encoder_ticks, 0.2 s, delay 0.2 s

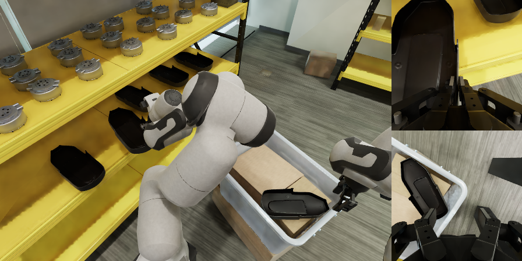R joints 9 -11 1 -146 10 132 36, 418 -158 188, -7 12 -99, -98 -21 5, 64. L joints -50 32 79 -152 -49 178 -46, 337 626 153, 8 56 -82, 95 -28 -10, 6. Camera -202 -15 959, 57 40 -72, 58 -82 -1
2145,1928,2060,392,2158,3547,2452,64,1484,2410,2946,315,1490,4071,1523,6

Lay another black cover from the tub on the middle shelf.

2166,2080,2072,489,2212,3593,2381,55,1666,2397,2842,343,1469,4094,1505,0
